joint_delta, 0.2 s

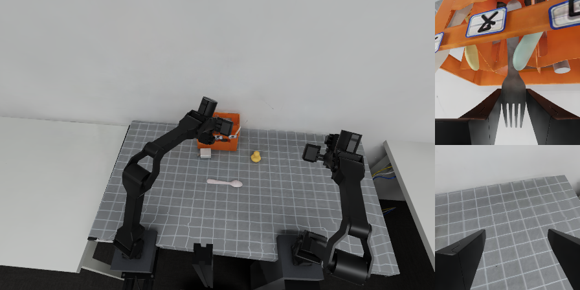R joints -16 67 52 -30 0 -2, 325 -399 220, 67 -20 -71, -26 -96 2, 66. L joints -30 119 98 -21 -4 171, 507 23 169, 68 -31 -67, 36 93 -6, 22. Camera -162 3 959, 57 1 -82, 4 -100 2

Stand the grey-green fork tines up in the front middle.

R500500500500500500501 L502511474532502499493
